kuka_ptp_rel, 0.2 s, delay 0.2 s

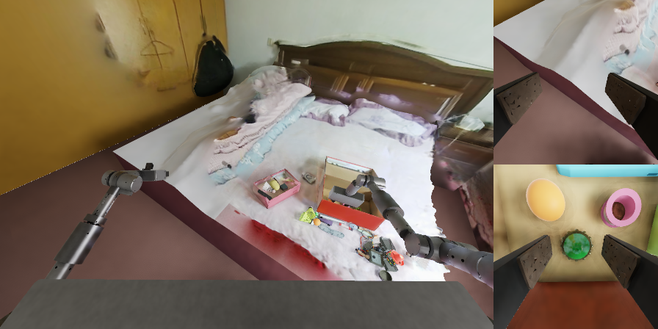R joints 127 -89 -55 -32 2 60 7, 654 -549 52, 18 -9 -98, -40 -91 1, 59. L joints 74 109 -96 -96 6 60 -15, 663 443 306, 72 0 -69, 1 -100 2, 78. Torso joints 194. Base. Camera 81 2 918, 73 0 -68, 0 -100 1

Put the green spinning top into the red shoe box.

R: PTP_REL {A1 -2.55, A2 -1.23, A3 -0.68, A4 -10.29, A5 0.51, A6 7.44, A7 0.64}
R: GRIP(57.7)
